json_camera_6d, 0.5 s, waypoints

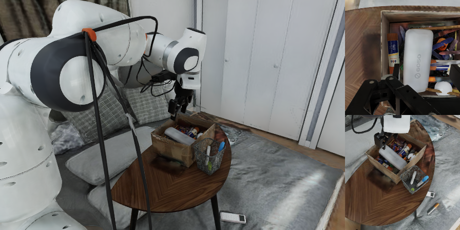R 24 1 861, -16 80 58, 57 -40 72, 73. Camera 586, -5 -89 -46
{"arm": {"position": [0.024, 0.001, 0.861], "rotation": [-0.806, -0.444, 0.391, 0.569, -0.401, 0.718], "gripper": 0.073}}

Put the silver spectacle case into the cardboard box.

{"arm": {"position": [0.024, -0.001, 0.859], "rotation": [-0.807, -0.441, 0.393, 0.569, -0.401, 0.718], "gripper": 0.074}}
